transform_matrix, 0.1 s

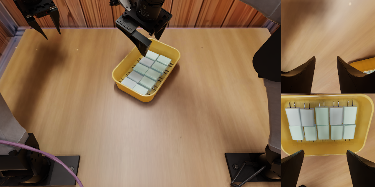R 326 5 152, 20 20 -96, 82 -56 6, 77. L 381 311 152, 12 8 -99, 57 -82 1, 39. Camera -59 40 504, 51 -1 -86, -2 -100 1
right matrix: 0.529 0.824 0.201 0.326 0.803 -0.563 0.197 0.005 0.276 0.057 -0.960 0.152; gripper: 0.077
left matrix: 0.813 0.569 0.121 0.381 0.564 -0.822 0.077 0.311 0.143 0.006 -0.990 0.152; gripper: 0.039

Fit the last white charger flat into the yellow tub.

right matrix: 0.522 0.830 0.198 0.322 0.807 -0.555 0.200 0.006 0.276 0.055 -0.960 0.153
left gripper: 0.038
